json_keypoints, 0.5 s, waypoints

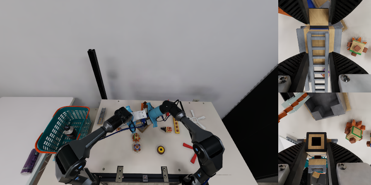R 343 -10 152, 16 56 -81, -89 -27 -36, 31. L 315 57 169, 41 -17 -89, -89 -27 -36, 31. Camera -87 36 853, 70 -2 -71, 1 -100 3
{"right": {"points": [323.1, -77.0, 249.5, 365.4, -3.1, 161.1, 319.7, -16.8, 142.6]}, "left": {"points": [265.7, 76.8, 276.6, 292.5, 49.8, 160.0, 338.2, 63.4, 178.5]}}

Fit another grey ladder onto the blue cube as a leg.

{"right": {"points": [322.5, -77.9, 249.4, 351.4, -8.2, 155.6, 333.5, -13.3, 148.3]}, "left": {"points": [265.3, 74.9, 270.4, 306.5, 51.8, 159.6, 324.2, 57.4, 166.9]}}
